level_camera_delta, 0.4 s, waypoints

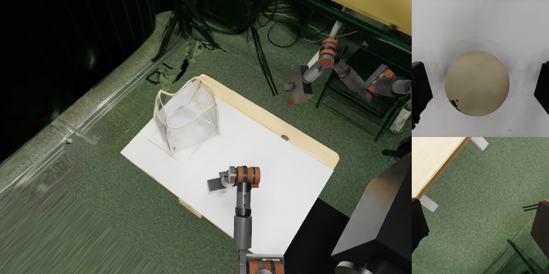R 382 1162 844, -24 96 15, -4 -17 99, 72. L 73 1223 421, -4 98 18, 98 0 21, 72. Camera 1252, 0 88 47, 100 0 0

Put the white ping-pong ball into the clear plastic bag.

R502501501500500500500 L499499501500500500494
